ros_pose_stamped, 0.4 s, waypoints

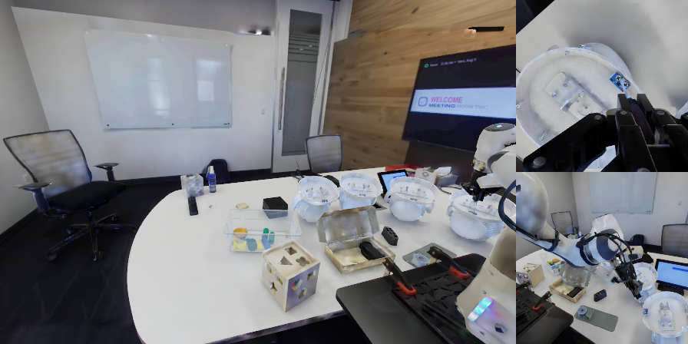R 340 -535 261, 9 -40 -91, 58 77 -28, 14. Camera -150 634 655, 89 -29 -35, -29 -96 3
pose: {position: {x: 0.3397, y: -0.5352, z: 0.2609}, orientation: {x: 0.289, y: 0.934, z: -0.181, w: 0.103}}
gripper: {position: 0.0137}

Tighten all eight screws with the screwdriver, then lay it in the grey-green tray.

pose: {position: {x: 0.3389, y: -0.5356, z: 0.2627}, orientation: {x: 0.291, y: 0.934, z: -0.184, w: 0.101}}
gripper: {position: 0.0000}
